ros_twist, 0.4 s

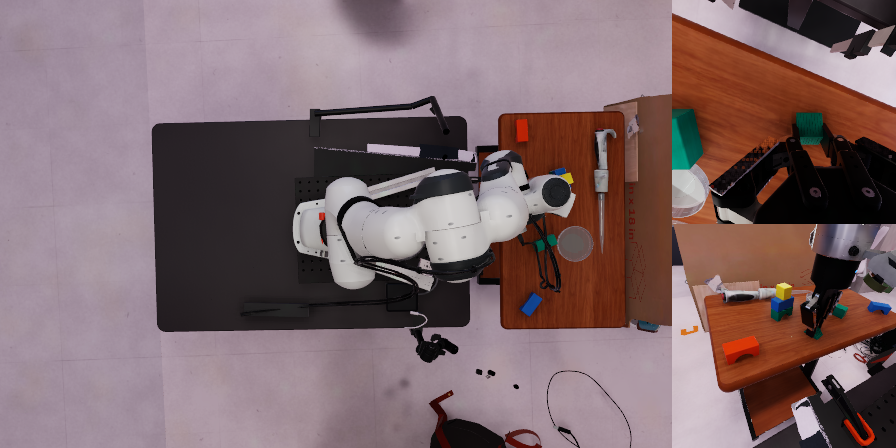R 472 98 14, 0 0 -100, -40 91 0, 29. Camera 9 69 2018, -3 -3 -100, 100 2 -3

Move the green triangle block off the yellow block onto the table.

twist: {linear: {x: 0.002, y: 0.000, z: -0.003}, angular: {x: 0.00, y: 0.00, z: 0.00}}
gripper: {position: 0.054}
